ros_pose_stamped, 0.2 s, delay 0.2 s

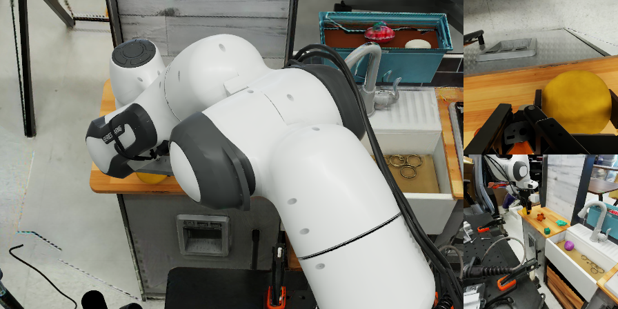R 569 396 44, 3 1 -100, 7 100 1, 64. Camera -206 181 1232, 57 4 -82, 8 -100 0
pose: {position: {x: 0.5695, y: 0.3956, z: 0.0437}, orientation: {x: 0.034, y: 0.999, z: 0.005, w: 0.014}}
gripper: {position: 0.0637}

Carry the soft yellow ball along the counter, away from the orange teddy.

pose: {position: {x: 0.5591, y: 0.3982, z: 0.0798}, orientation: {x: 0.032, y: 0.999, z: 0.000, w: 0.001}}
gripper: {position: 0.0239}
